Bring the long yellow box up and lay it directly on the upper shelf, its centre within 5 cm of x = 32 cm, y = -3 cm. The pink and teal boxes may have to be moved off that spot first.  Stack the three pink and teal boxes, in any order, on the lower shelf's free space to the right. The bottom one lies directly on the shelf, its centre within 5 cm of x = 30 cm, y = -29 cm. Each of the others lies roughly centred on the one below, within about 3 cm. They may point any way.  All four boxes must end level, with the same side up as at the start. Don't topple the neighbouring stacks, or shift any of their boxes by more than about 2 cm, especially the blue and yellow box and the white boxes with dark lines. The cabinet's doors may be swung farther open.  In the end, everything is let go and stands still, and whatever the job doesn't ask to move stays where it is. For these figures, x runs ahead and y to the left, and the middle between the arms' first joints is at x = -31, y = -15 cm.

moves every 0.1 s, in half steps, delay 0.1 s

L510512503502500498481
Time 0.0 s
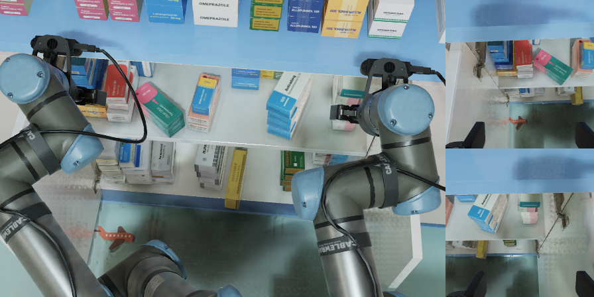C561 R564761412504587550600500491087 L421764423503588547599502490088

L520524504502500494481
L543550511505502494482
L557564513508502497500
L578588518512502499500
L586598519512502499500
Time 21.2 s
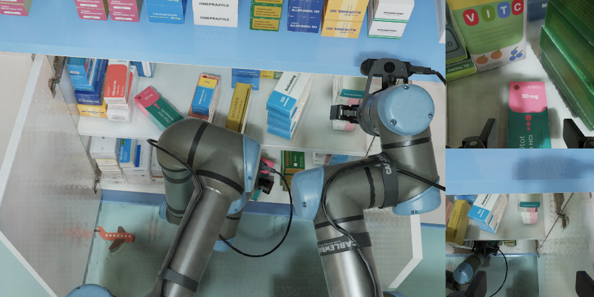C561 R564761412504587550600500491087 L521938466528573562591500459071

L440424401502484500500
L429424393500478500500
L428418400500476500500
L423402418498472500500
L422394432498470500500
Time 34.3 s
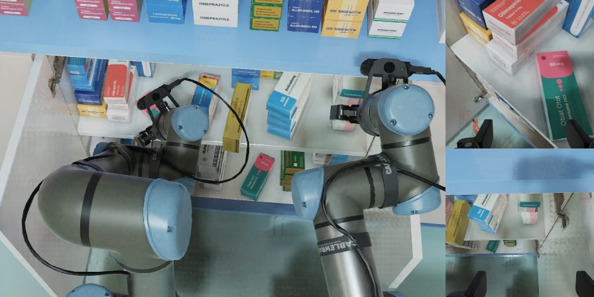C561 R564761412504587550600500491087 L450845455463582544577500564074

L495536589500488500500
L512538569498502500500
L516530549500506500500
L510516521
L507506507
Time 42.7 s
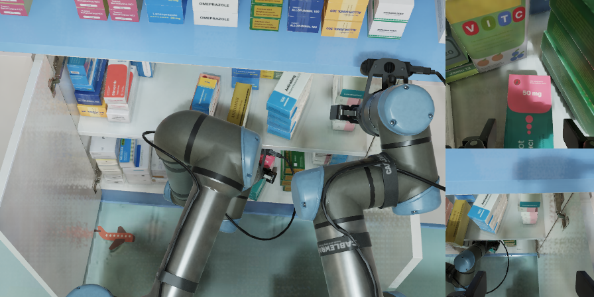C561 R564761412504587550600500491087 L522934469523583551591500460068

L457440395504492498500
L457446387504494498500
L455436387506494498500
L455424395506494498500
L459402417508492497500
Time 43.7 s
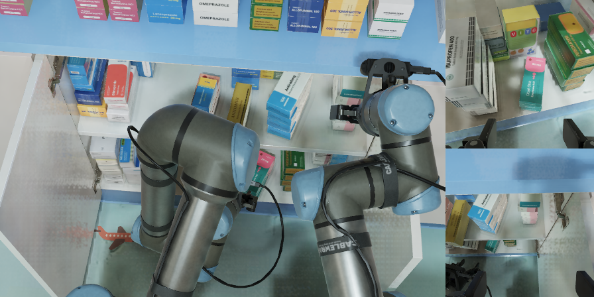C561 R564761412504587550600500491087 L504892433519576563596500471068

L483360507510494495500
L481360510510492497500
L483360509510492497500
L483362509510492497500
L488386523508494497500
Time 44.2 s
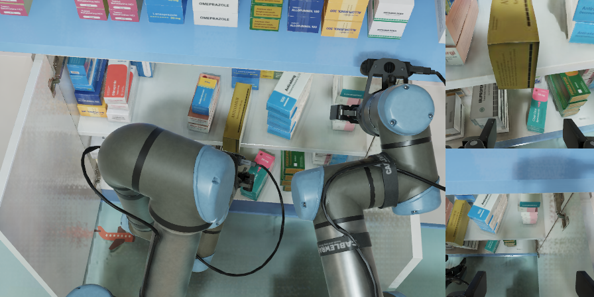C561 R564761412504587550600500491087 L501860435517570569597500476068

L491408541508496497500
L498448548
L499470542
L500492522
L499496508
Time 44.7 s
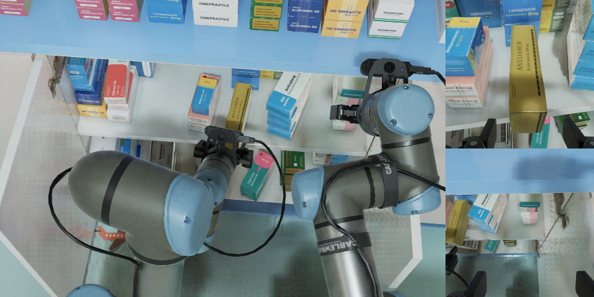C561 R564761412504587550600500491087 L499845443517567572598500478068

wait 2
L503504508
L505512516
L506520528
L507524532
L507524534
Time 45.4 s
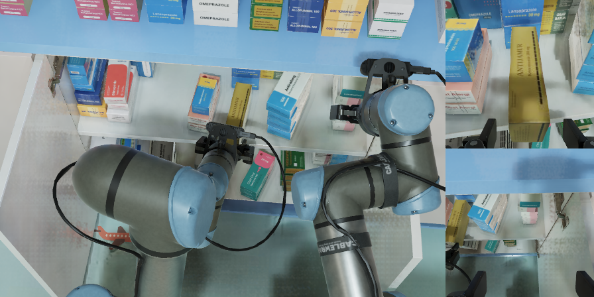C561 R564761412504587550600500491087 L500847447517567573598500478068

L509524531
L506522526
L506518524
L503510514
L501504508
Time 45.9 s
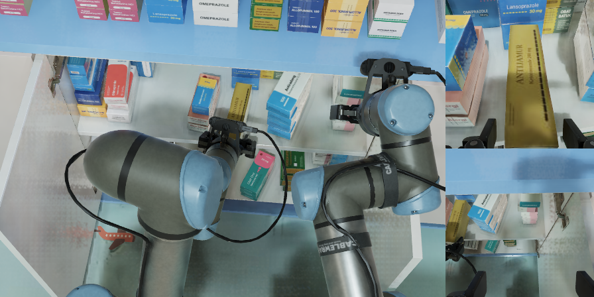C561 R564761412504587550600500491087 L502852453517567573598500478068

hold
hold
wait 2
L500500500500502500460
L500500500500502500460
L500500500500502500460
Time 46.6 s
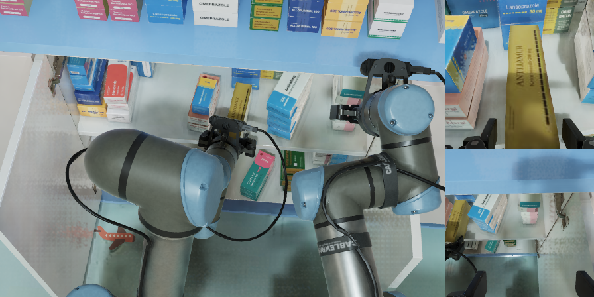C561 R564761412504587550600500491087 L502852453517567572597500477059

L500500500500500500460
L500500498500500500462
L500500498500500500462
L500488496500500500462
L500478496
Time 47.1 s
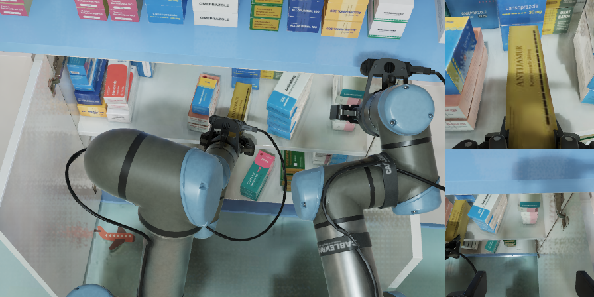C561 R564761412504587550600500491087 L502852454517567573597500477038

L500470494
L500472494
L500482496
L500492498
hold
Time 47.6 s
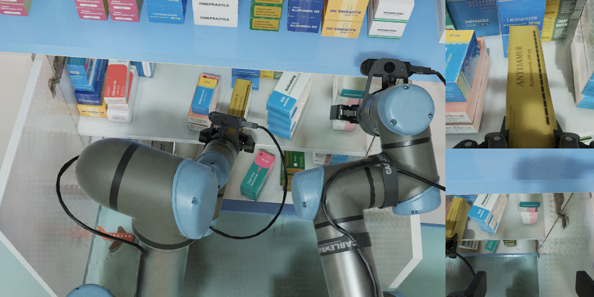C561 R564761412504587550600500491087 L502847453517567573597500477038

hold
L500484496
L498468494
L497436486
L496416480
L490386475
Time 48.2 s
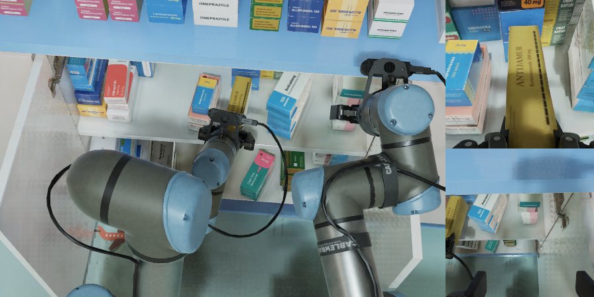C561 R564761412504587550600500491087 L501839451517567572597500477038

L482374471
L439396485
L400430498
L367472513
L363488515500502500490
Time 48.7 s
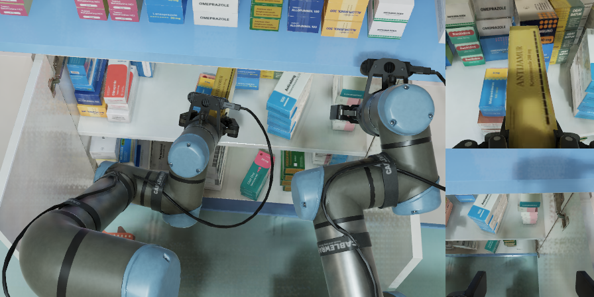C561 R564761412504587550600500491087 L488818448517567572597500477038

L359502519
L359502519
L382530532500502500490
L405558544
L456592556
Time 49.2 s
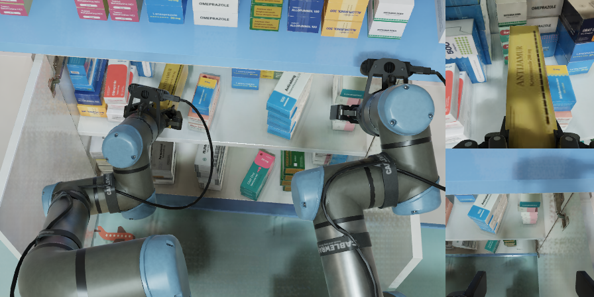C561 R564761412504587550600500491087 L458820453518567572597500476038

L489602557
L514606555
L514600551
L511584537
L506570524
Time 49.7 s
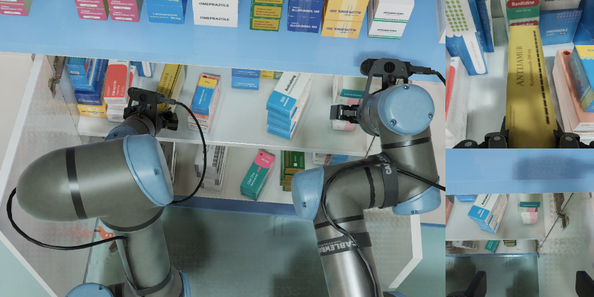C561 R564761412504587550600500491087 L456842465519567572597500475038

L501546510
L500536504
L500516502
L500508502
hold
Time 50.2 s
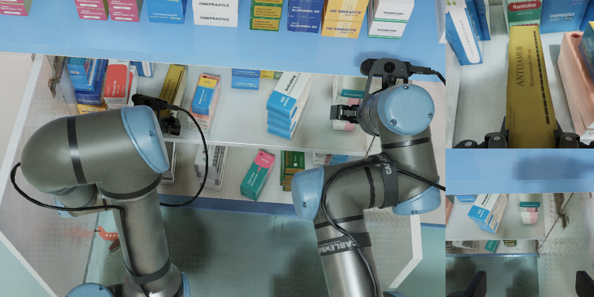C561 R564761412504587550600500491087 L456852467519567572597500475038

hold
L500500500500500500526
L500500500500500500526
L502500500500500500526
L502500500500500500519
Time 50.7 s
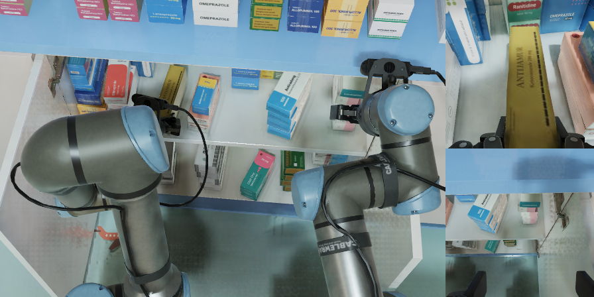C561 R564761412504587550600500491087 L456852467519567572597500475051

L497494490500500500507
L494486480
L489474459
L487466445
L484460429
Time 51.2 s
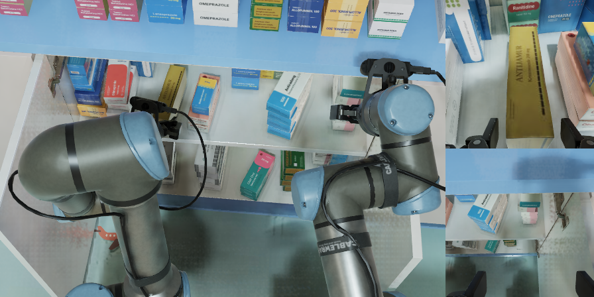C561 R564761412504587550600500491087 L455849462519567572597500475064

L486458423
L488460423
L488464427
L491474445
L493480458
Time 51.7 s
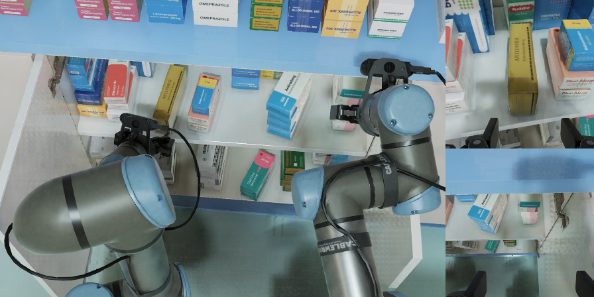C561 R564761412504587550600500491087 L453840446519567572597500475064

L498490480
L499496490
hold
hold
hold
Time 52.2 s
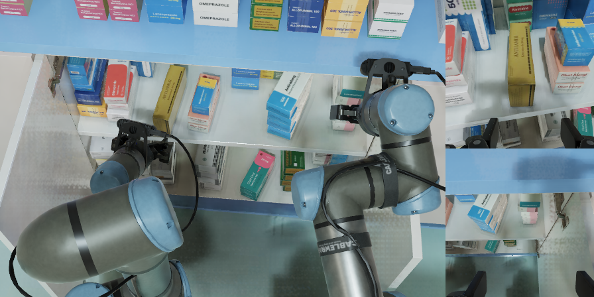C561 R564761412504587550600500491087 L452838442519567572597500475064

hold
hold
hold
hold
hold
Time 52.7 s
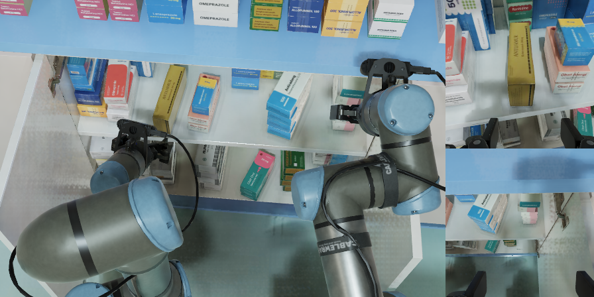C561 R564761412504587550600500491087 L452838442519567572597500475064

hold
hold
hold
hold
hold
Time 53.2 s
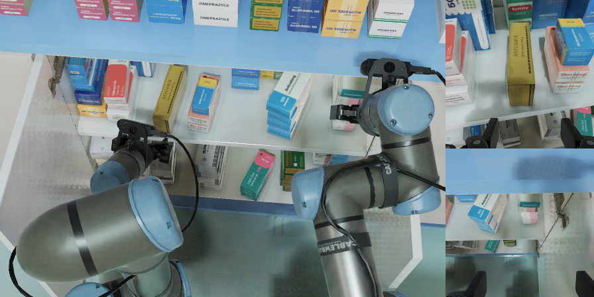C561 R564761412504587550600500491087 L452838442519567572597500475064

done
